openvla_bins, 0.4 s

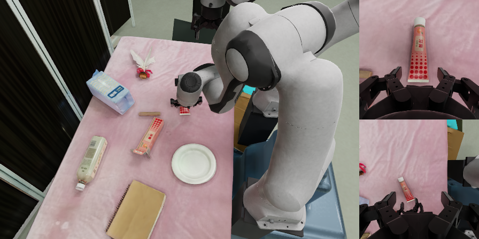R 118 -329 953, 0 57 82, 96 21 -15, 85. L 26 -67 1083, -3 17 99, 100 -8 5, 70. Camera 902, 0 -57 -82

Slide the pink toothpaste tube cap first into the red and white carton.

128 128 128 128 128 128 255 127 132 150 128 128 128 210
